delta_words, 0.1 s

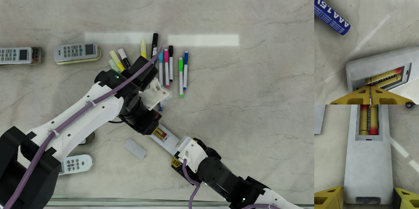R 57 834 34, -57 67 47, 64 0 77, 44. L -30 817 101, 34 90 -27, 70 -43 -57, 0. Camera 847, -1 98 20, 100 1 0

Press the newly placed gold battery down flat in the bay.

R right 0 close 10 L left 1 up 30 tipleft 2
